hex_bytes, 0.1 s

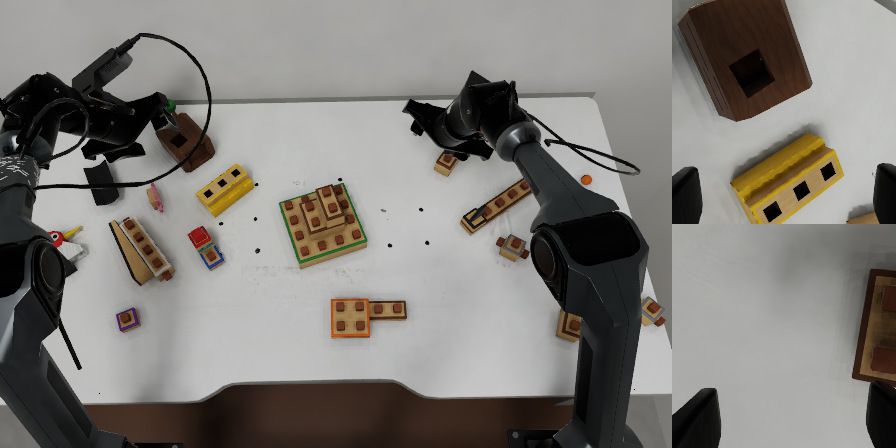R 167 752 539, -15 90 41, 86 33 -40, 60. L -311 691 505, 33 86 38, 84 -45 30, 75. Camera 850, -1 90 44, 100 1 0

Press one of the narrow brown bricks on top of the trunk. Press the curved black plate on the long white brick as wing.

7FD83380977484B8076818247487EE89180D801427
